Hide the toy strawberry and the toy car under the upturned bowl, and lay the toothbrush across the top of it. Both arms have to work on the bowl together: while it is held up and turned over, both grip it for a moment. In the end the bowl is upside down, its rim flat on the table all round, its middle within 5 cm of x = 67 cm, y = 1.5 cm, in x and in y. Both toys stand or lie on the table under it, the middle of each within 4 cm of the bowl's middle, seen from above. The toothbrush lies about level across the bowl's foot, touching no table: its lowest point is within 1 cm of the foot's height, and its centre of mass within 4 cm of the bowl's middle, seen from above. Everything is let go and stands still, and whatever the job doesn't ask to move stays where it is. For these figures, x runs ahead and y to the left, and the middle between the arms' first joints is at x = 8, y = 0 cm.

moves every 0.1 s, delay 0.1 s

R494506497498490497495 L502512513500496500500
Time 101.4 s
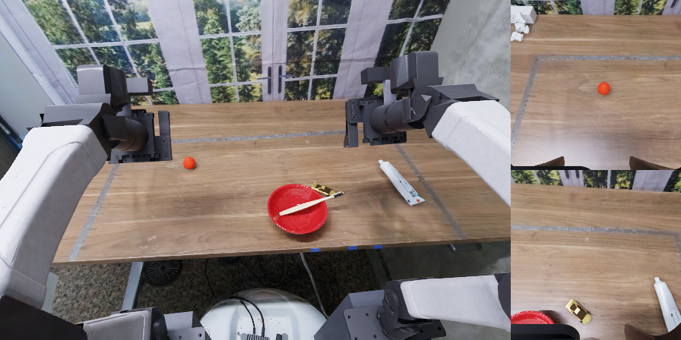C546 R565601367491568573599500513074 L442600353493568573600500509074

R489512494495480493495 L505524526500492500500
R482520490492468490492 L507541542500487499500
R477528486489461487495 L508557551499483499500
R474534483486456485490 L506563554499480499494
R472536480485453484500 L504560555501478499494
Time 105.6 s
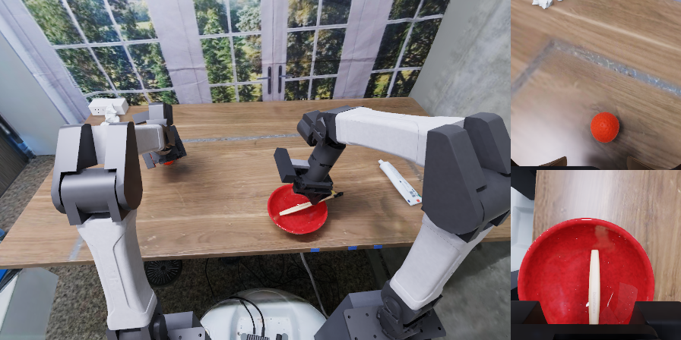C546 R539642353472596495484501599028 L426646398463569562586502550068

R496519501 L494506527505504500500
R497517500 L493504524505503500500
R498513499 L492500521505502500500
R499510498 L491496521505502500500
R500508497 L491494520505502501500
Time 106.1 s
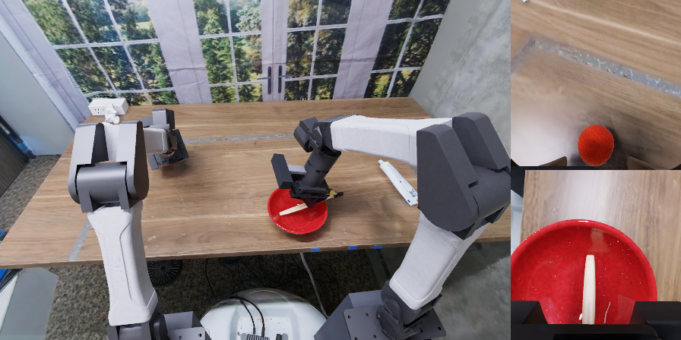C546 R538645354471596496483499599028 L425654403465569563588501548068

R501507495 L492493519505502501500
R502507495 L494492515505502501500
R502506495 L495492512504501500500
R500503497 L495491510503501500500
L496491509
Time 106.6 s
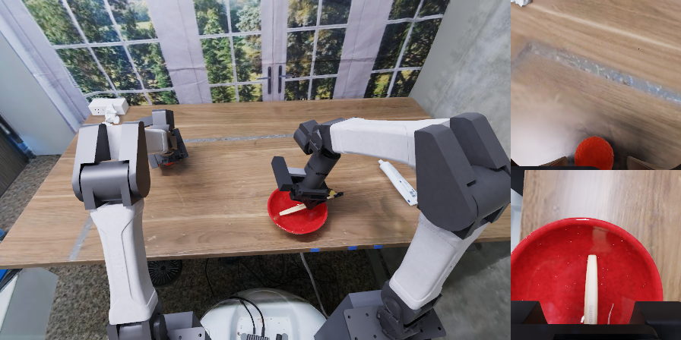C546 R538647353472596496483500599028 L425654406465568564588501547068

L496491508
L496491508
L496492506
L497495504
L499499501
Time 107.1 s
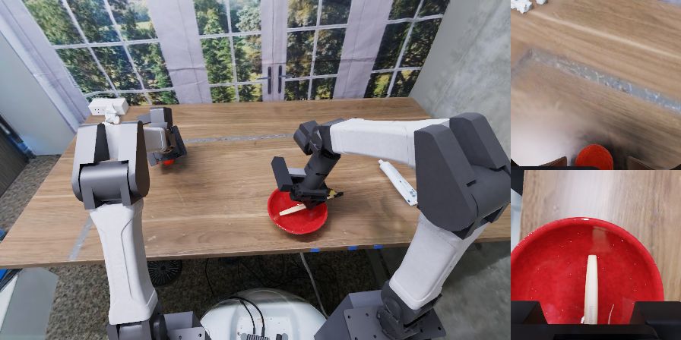C546 R538647353471596496483499599028 L423652408465566566588500547068

hold
hold
hold
R501500500499500499472 L501499500500500500461
R501499500499500499472 L501499501500500500461
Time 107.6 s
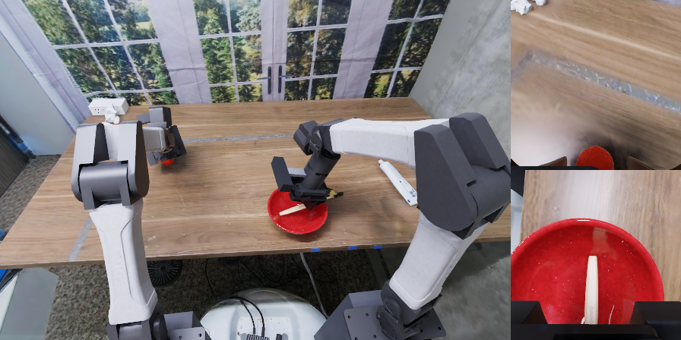C546 R538647353471596495483500599015 L423652408465566566588500547054

R500499500500500499486 L500499501500500500475
R500499500500500500490
R500494500500500500490 L501495500
R500490500500500500490 L501491499
R501469500 L507473499500501500500
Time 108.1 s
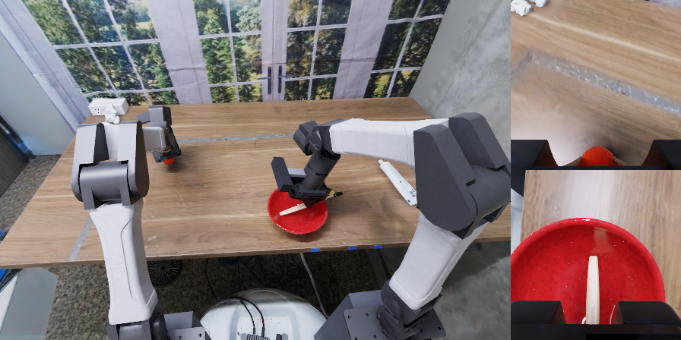C546 R538647352472596494483501598011 L423652408465566567588499547031

R500449502 L513456498499503500500
R499441518503507503490 L538457500500508500500
R500443530503514506490 L562460502501513500500
R502465548503524510490 L583469502501518500500
R504488562501532512490 L590478502501519500500
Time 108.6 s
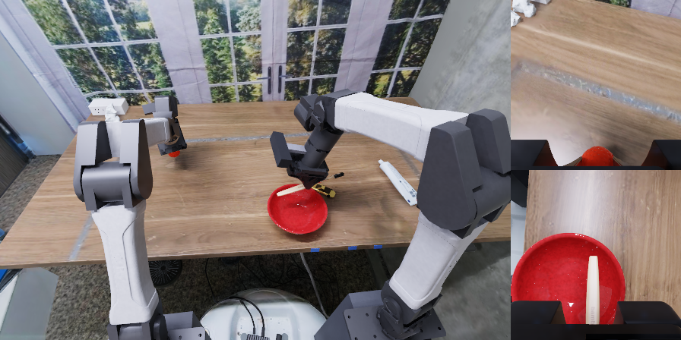C546 R536628363466594503491494599011 L437644410472567569593500537031

R504507571500536514490 L585483501500519500500
R499509578502538515490 L578483501501517500500
R495502585506538517490 L574482504501516500500
R493495590509539519490 L573488504501516500500
R494496588509538519490 L565499501499514500500
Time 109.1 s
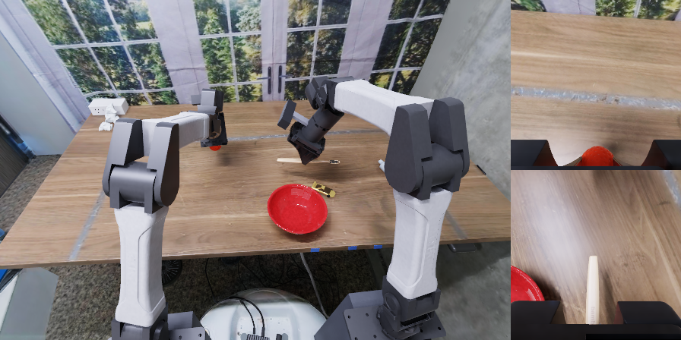C546 R537635391458589519537497593011 L472638414491564576599498512031

R496500584508538518490 L556510497496513501500
R497510565506530514490 L536521494495509502500
R498517549505523511490 L521525494495505502500
R500522530504515507490 L508526494496502501500
R503523522504511504490 L502526497
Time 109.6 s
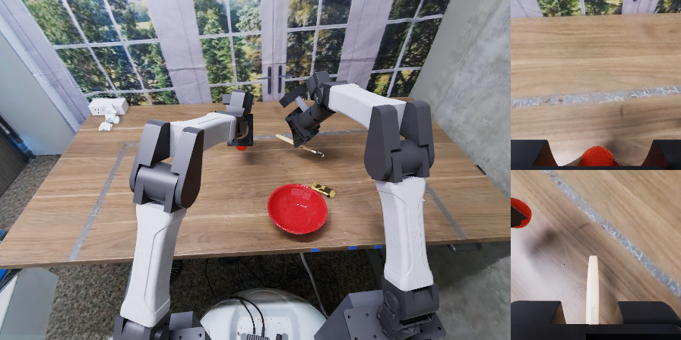C546 R535642412455581538565501576011 L488643414501566575600499499031

R505523516504507502490 L502524498
R506524512503505501490 L501524497
R507522511503504501490 L501523496
R507519510503504500490 L500520496
R507514510503504500490 L501515496
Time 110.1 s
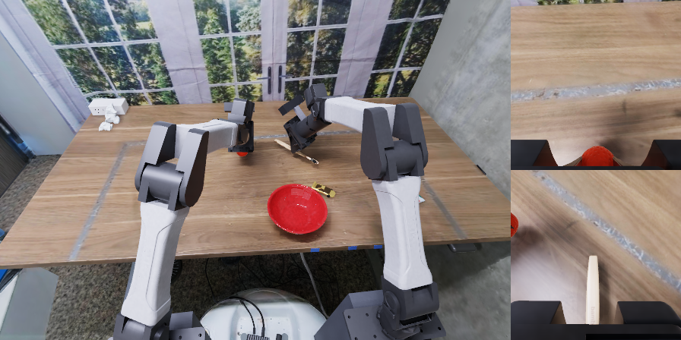C546 R534652414454580540567502574011 L489649414501566575600499499031

R507511509503504500490 L501511496
R508507508503503500490 L501508496
R508505507502503500490 L500508495
R508503506502503500490 L500509495
R508502506502503500490 L499508495
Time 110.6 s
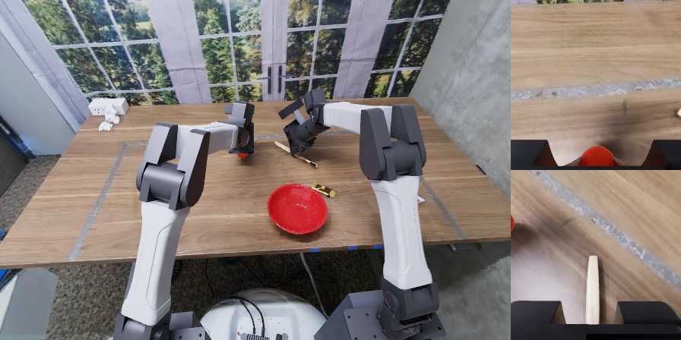C546 R534654415454579541568501574011 L489651414501566575600499499031

R508502505501503500490 L500505497
R508502505501503500490 L500502499
R507501504501503499490
R505502503
R502502501
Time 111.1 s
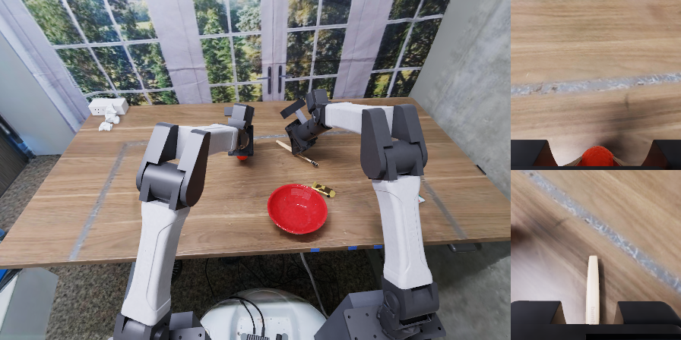C546 R536654416456578543570500572011 L488652413501567575600499499031

hold
hold
hold
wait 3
R499499499500500501517
R499499499500500500517
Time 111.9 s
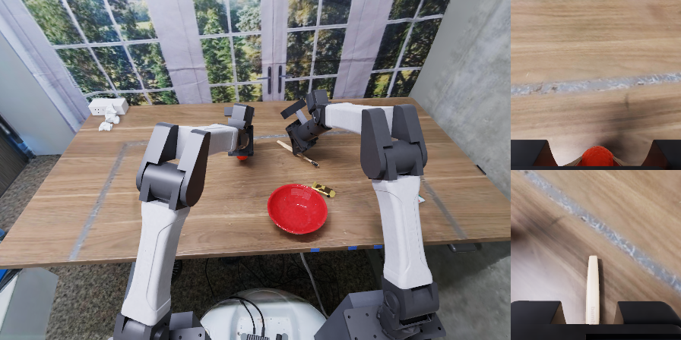C546 R536654416456579544570499571011 L488652413501567575600499499031

R499494499500500500516
R499489499
R507471489501498502500
R514453478502496503500
R526452456504492506509
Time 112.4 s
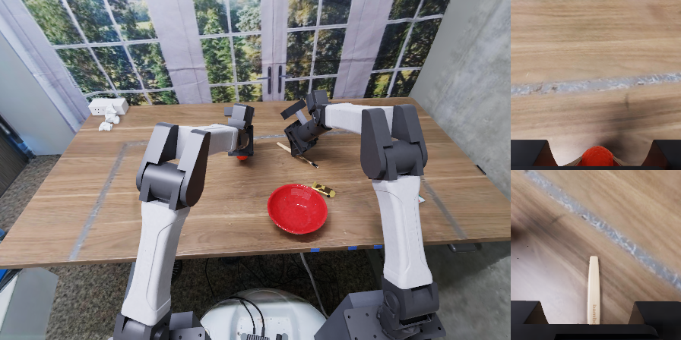C546 R537654413456580541570501572027 L488652413501567575600499499031

R536453444509489508509
R542461437512486510510
R541469441515484511500
R536473445516482512509
R533474445517481512506
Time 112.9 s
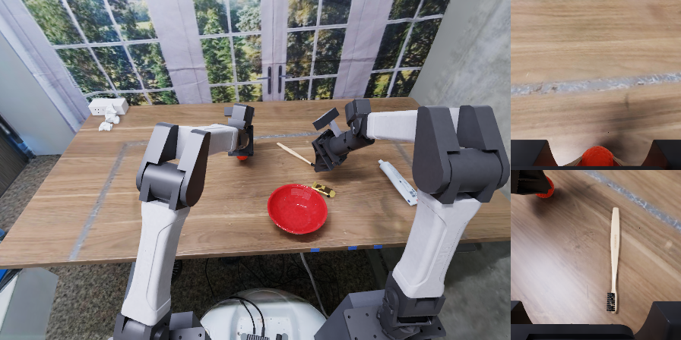C546 R556646385444573539563507577043 L488652413501567575600499499031

R525474454517482510507
R518476459515483508500
R509480469512485507500
R504484473509487506500
R499487482507490504500
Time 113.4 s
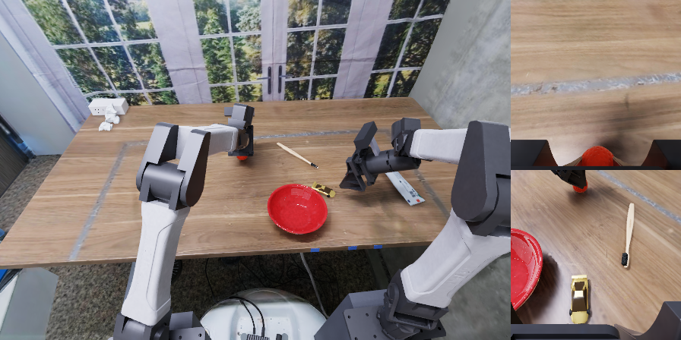C546 R567642370432562539553503585050 L488652413501567575600499499031

R497487489505493503500
R495487495505495502500
R495487497505497501500
R497487498505497501500
R497487498505498501500
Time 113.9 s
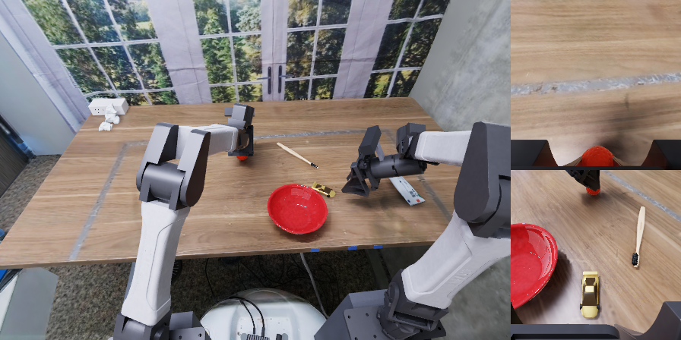C546 R566642367430560537549503587050 L488652413501567575600499499031

R498489500504498501500
R499493500
hold
hold
hold
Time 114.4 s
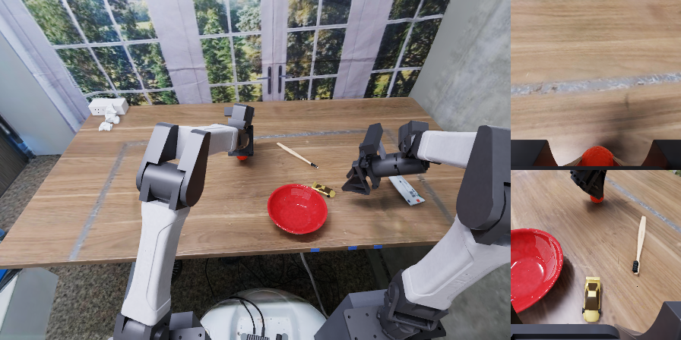C546 R566639367428558538547500588050 L488652413501567575600499499031

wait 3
R492505506
R484510510
R477516514500502500500
R471524515
R477529514498504499500
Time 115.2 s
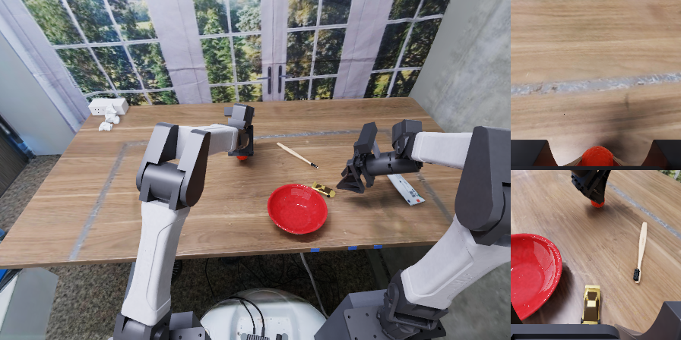C546 R559640370427557538546499589050 L488652413501567575600499499031

R484531514498505499500
R491529513499505498500
R494526511499504498500
R496524509499504498500
R496523506499503499500
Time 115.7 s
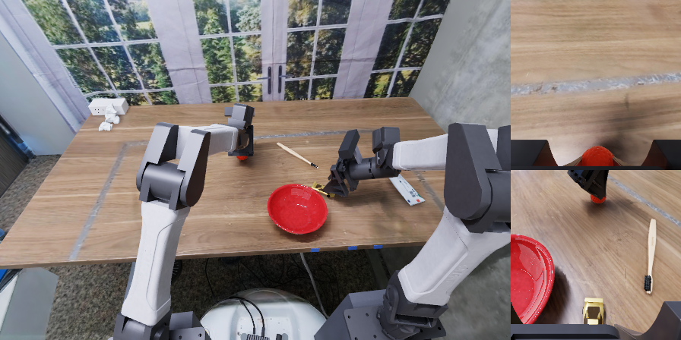C546 R554648373428557539547500588050 L488652413501567575600499499031

R497521504499503499500
R497520502
R497516502
R498513501
R498512500498501498500
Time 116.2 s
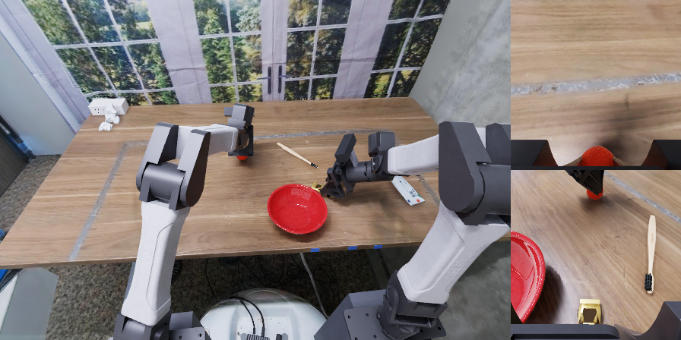C546 R554651375428557541548499588050 L488652413501567575600499499031

R498512498497501498500
R498512498497501499500
R499512498497501499500
R499510498497501499500
R500506498
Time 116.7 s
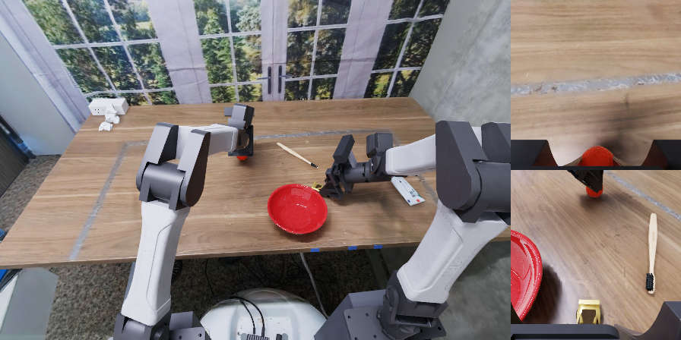C546 R554654374429558540549500587050 L488652413501567575600499499031

R500502499
hold
hold
hold
R500500500500500500460 L500499500500500500523
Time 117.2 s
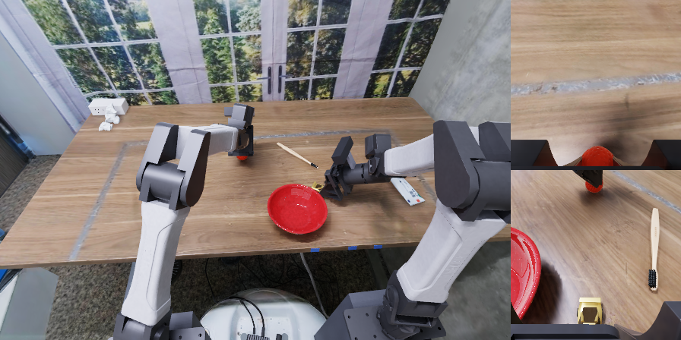C546 R553654374429559540549500587050 L488652413501567575600499499031

R500499500500500500460 L500498500500500500523
R500499500500500500464 L500495500500500500513
R500499500500500500475 L500491500
R500494500500500500476 L502467493502505500500
R500488500500500500476 L505442486504509500500
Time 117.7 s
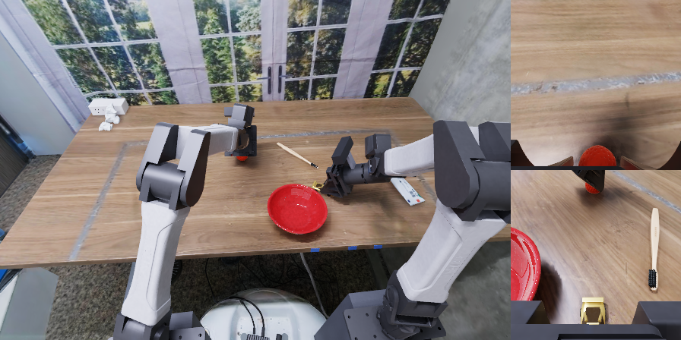C546 R553654374430559540549500587025 L488652412501568574600500499053

R493469505500501500490 L513424469510521499505
R486451511500502500490 L520409457516531498505
R465451530502505500490 L527406449521539497508
R448460546504508501490 L534409452524544496505
R438477552502511501490 L537416452525546496515
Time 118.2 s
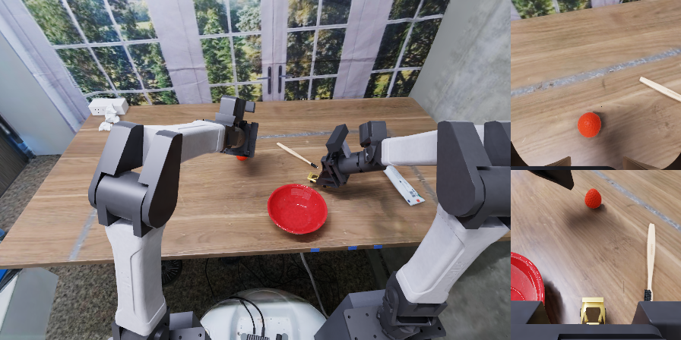C546 R544643380430559541550499587025 L491630394524561576595500470062

R437490556500513502490 L536421449524547496511
R442494561499516502490 L534425447524546497506
R443490564501517502490 L533427445523546497500
R442485565503517502490 L528436451521540497500
R440483564503516502490 L523448455517534498500
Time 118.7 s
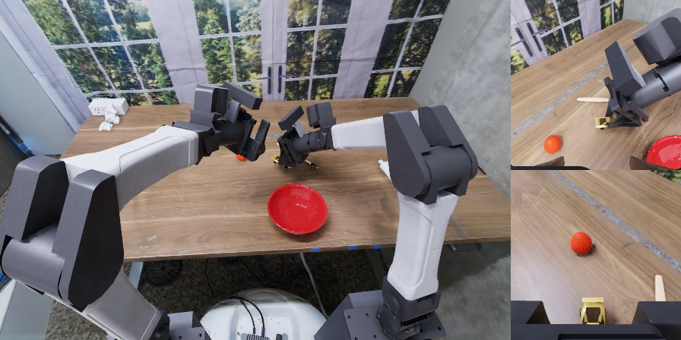C546 R517644400435560547559501581025 L501605375563541566569508428074

R446487557502515502490 L517465462512526500500
R454493548500514501490 L513477468508521501500
R472506531498511500490 L508485477505514501500
R485516520497509499490 L504488484503509500500
R497524509496506499490 L502487488503506500500
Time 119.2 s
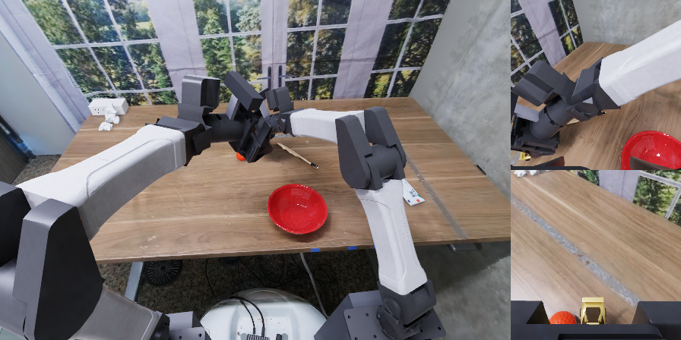C546 R496642419440556557569498573025 L506599367576536554552514416074

R500526506497504499490 L501486490504505499500
R501521505 L501485491505504499500
R499515505 L501484492505504499500
R498510505 L501486493504503499500
R499510504 L500492496
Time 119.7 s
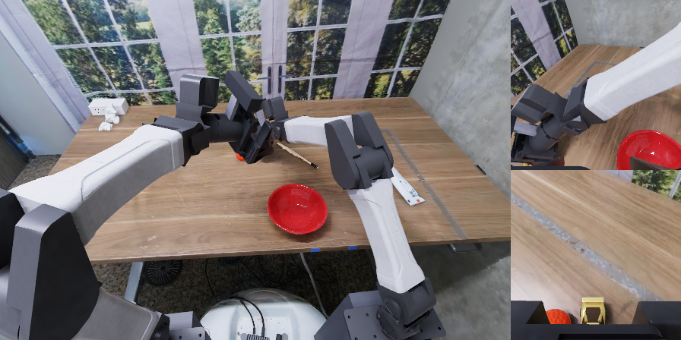C546 R497651419444560557571500570025 L506596365579534552549516414074

R499508503 L500498499
R499506503
R499504503
R499502503
R499502503
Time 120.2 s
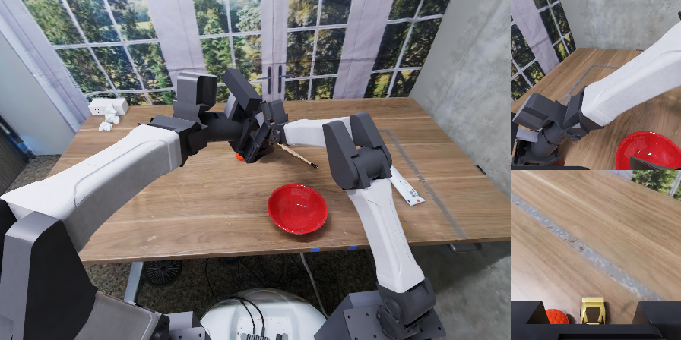C546 R497653419444559558571500570025 L506595364579534551548516414074

R499502503
R499502502
hold
R500498501
R500497501
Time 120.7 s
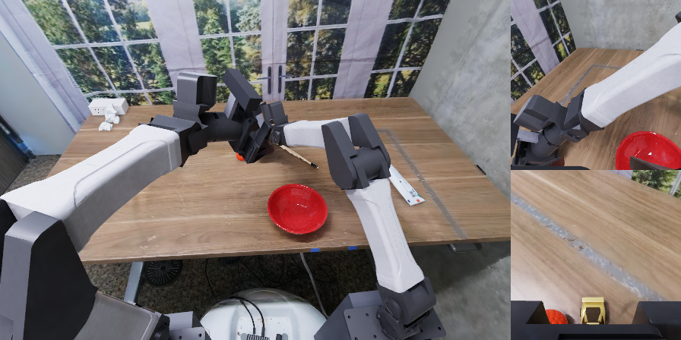C546 R497654420443559558571500570025 L506595364579534551548516414074

R500497501
R500497501
R500498501
R500498501
R500497500500500500519
R499497500500500500519
R499493500500500500518
R500489500
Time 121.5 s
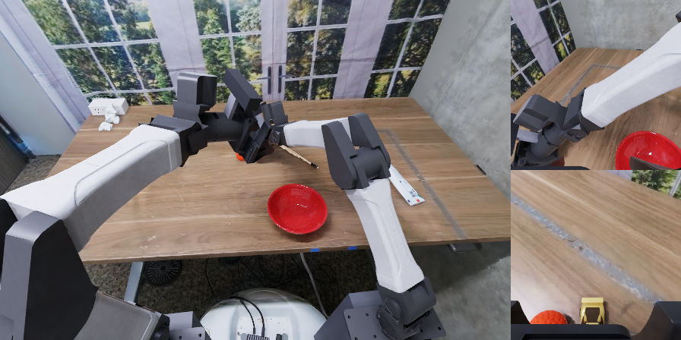C546 R497654420443559558571500570044 L506596365579534551548516414074

R511472494496502500500
R523455487492504499500
R544457472484507499500
R562458464480510499500
R573469454476512500500
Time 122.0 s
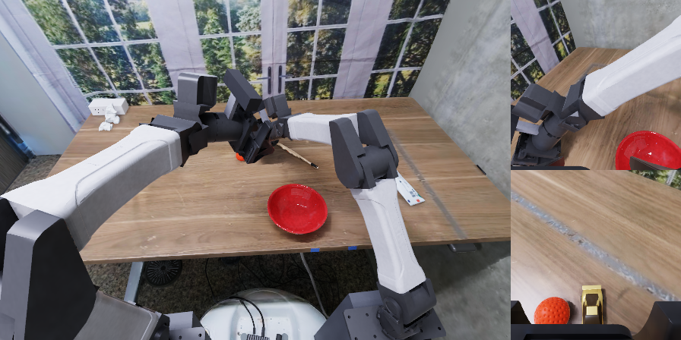C546 R505645416447565554575506566043 L506596365579534551548516414074

R577488442471513499500
R570502429467513499494
R561505420465512500494
R554499415465512502500
R549490414467513503500
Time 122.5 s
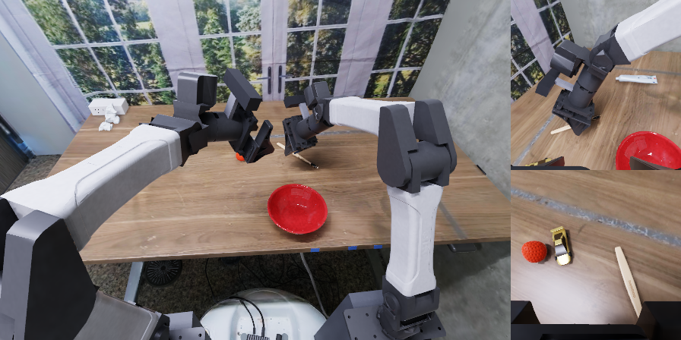C546 R533642396456581539586525545038 L506595365579534551548516414074

R545484412469514505500
R541483410469515505500
R533483410469515506495
R528483412470515506495
R520485422473513506500
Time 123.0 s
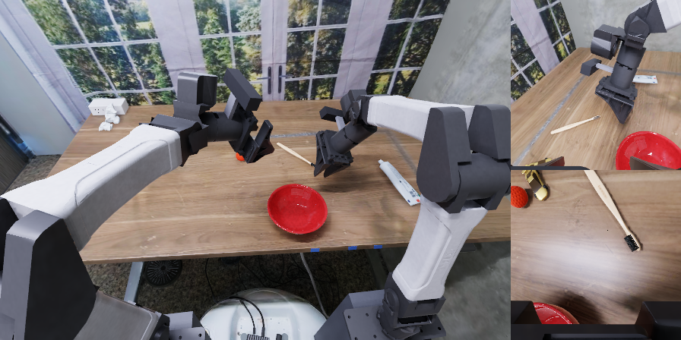C546 R550636368458589519591540515030 L506595365579534551548516414074

R514486432477511506500
R508487447482508505500
R505489457486506504500
R502491470491503503500
R500493479494502502500
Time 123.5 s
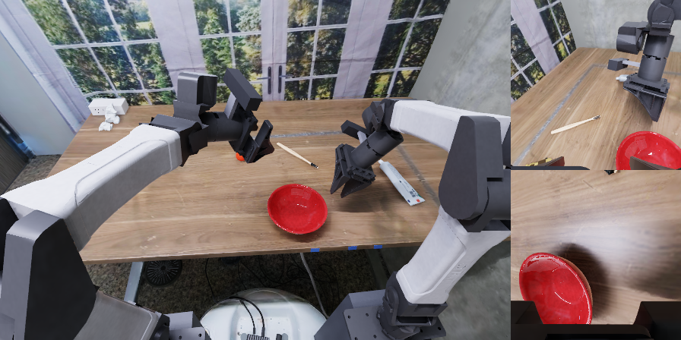C546 R555633351456590505590544497032 L506595365579534551548516414074

R499494485496501502500
R498495488497501502500
R499495489
R499495489
R499496491
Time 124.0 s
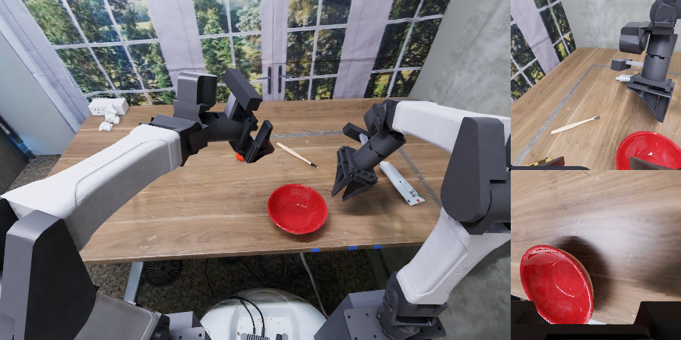C546 R555632349455589503589545495032 L506595365579534551548516414074

R499497494
R500499498
hold
hold
hold
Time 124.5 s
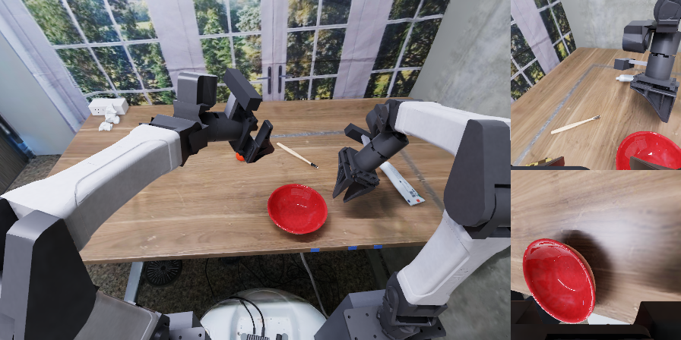C546 R555631347454589503589546494032 L506595365579534551548516414074

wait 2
R494512501
R487523501
R483530502
R482531506
R484528511503500500500
R487526512503500500500
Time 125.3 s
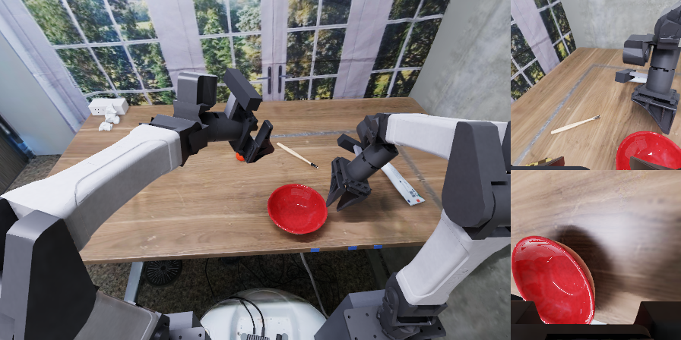C546 R551640346454589501589546493032 L506595365579534551548516414074

R489523510
R490520509
R491517508
R492515507
R494512505
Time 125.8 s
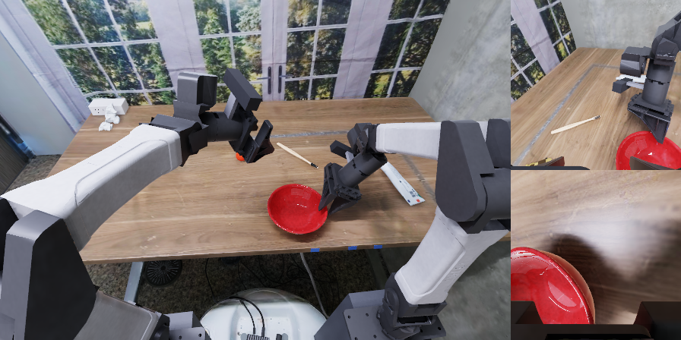C546 R548646347454589503588546494032 L506595365579534551548516414074

R496509504
R497507503
R497507502
R497507501
R498507501
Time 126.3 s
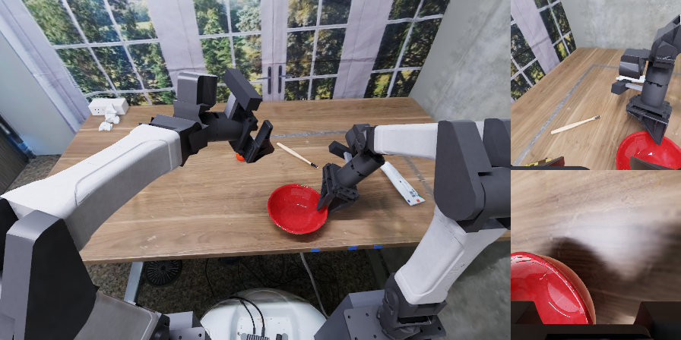C546 R547647348454589504588547494032 L506595365579534551548516414074

R498506500
R499504501
R500501501
hold
hold
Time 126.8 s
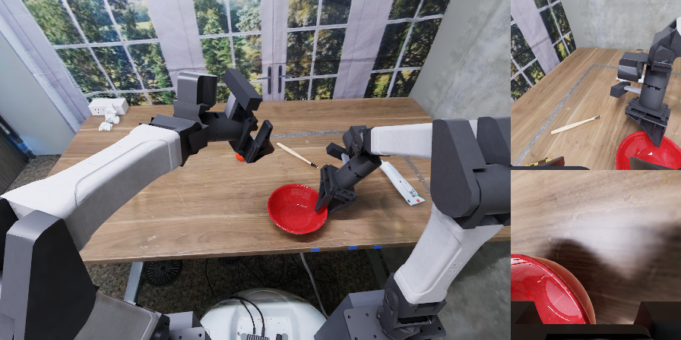C546 R546648348454589503588546494032 L506595365579534551548516414074

hold
R501500500500500499468
R501499500500500499468
R501499500500500499483
R501499500500500500495
R501493500500500500495
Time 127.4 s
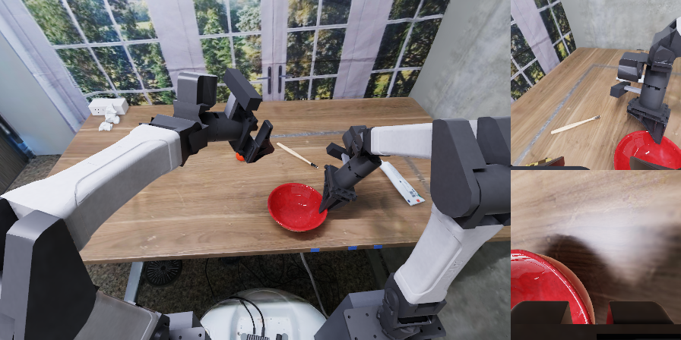C546 R546648348454589503589546494005 L506595365579534551548516414074

R501488500500500500495
R500467502503498499495
R499446505507496499495
R495437514520488497495
R491436520531480497495
